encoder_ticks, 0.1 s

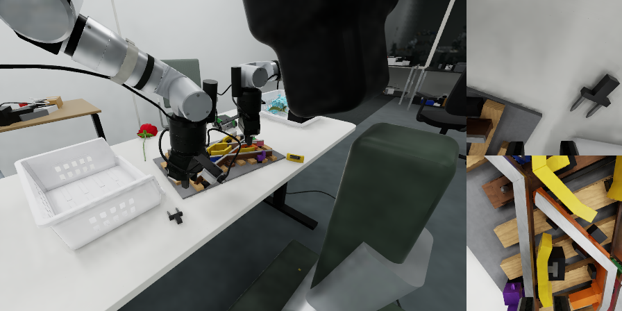R joints -46 -33 63 -104 -35 86 -73, 216 -85 86, 0 0 -100, 85 -53 0, 16. L joints -58 68 -104 -126 15 59 148, 156 241 93, 14 0 -99, -26 96 -4, 28. Camera -295 509 447, 62 -62 -48, -70 -71 0
1529,1673,2764,863,1655,3032,1218,16,1383,2821,867,613,2219,2716,3736,28

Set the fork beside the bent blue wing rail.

1529,1673,2764,863,1655,3032,1218,16,1400,2832,846,619,2169,2702,3753,29
